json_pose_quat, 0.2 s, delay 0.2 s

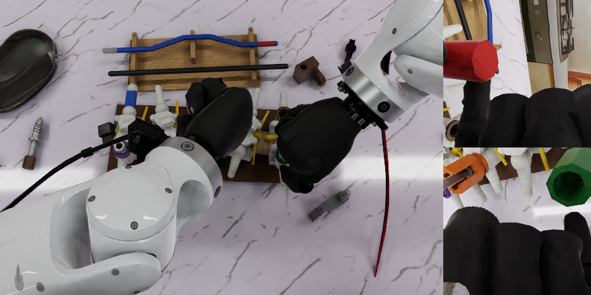R 358 -105 118, 9 -2 -100, 46 -89 6, 43, tips -26 -113 211, -14 -166 206, -24 -125 103, -9 -127 94, 10 -120 89. L 407 41 178, 50 42 -76, 65 -76 1, 27, tips -5 141 196, 0 169 189, -15 136 94, 0 135 82, 16 127 79. Camera 151 -2 700, 35 2 -93, 0 -100 -2
{"right": {"position": [0.358, -0.105, 0.118], "rotation": [0.020, 0.970, 0.238, 0.042], "gripper": 0.043, "thumb": [-0.026, -0.113, 0.211], "index": [-0.014, -0.166, 0.206], "middle": [-0.024, -0.125, 0.103], "ring": [-0.009, -0.127, 0.094], "little": [0.010, -0.120, 0.089]}, "left": {"position": [0.407, 0.041, 0.178], "rotation": [0.116, -0.880, -0.324, -0.328], "gripper": 0.027, "thumb": [-0.005, 0.141, 0.196], "index": [0.000, 0.169, 0.189], "middle": [-0.015, 0.136, 0.094], "ring": [0.000, 0.135, 0.082], "little": [0.016, 0.127, 0.079]}}

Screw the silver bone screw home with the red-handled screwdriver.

{"right": {"gripper": 0.045, "index": [-0.014, -0.165, 0.206]}, "left": {"position": [0.411, 0.045, 0.178], "rotation": [0.117, -0.879, -0.324, -0.328], "gripper": 0.031, "thumb": [-0.005, 0.142, 0.196], "index": [0.000, 0.168, 0.189]}}
